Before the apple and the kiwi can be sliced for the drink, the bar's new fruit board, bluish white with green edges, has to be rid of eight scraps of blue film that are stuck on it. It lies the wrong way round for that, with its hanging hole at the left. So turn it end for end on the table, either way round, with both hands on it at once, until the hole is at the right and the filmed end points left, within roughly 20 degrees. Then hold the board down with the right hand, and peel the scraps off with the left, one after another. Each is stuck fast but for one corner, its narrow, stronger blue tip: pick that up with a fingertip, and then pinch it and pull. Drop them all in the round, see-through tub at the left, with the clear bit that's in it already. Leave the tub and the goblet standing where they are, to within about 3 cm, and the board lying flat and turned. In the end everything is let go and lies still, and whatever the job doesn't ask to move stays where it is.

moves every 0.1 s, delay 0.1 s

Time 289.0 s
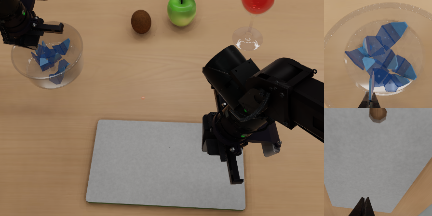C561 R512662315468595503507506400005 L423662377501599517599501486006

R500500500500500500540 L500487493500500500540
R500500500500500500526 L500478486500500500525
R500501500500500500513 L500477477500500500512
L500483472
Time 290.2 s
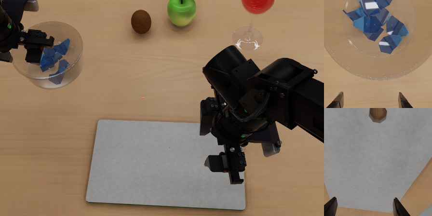C561 R512662315467594504507506400056 L423653361501599516599501486055

L500497492
L500497492
L500497492
L500497495
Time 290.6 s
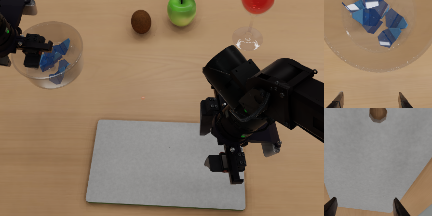C561 R512662315467594504507506400056 L423652358501599516599501486055

L500498498
hold
hold
hold
hold
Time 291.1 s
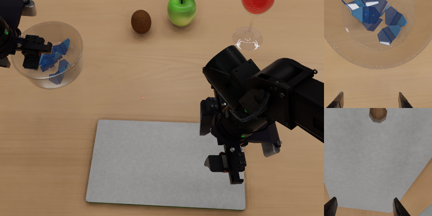C561 R512662315467594504507506400056 L423652358501599517599501486055

hold
hold
hold
hold
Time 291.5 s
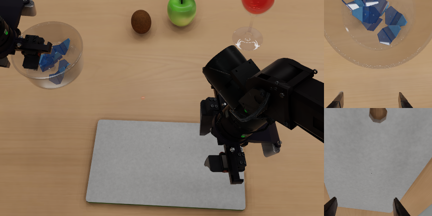C561 R512662315467594504507506400056 L423652358501599517599501486055

hold
hold
hold
hold
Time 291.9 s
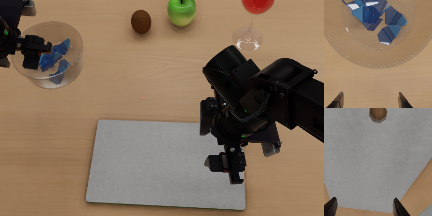C561 R512662315467594504507506400056 L423652358501599517599501486055

done
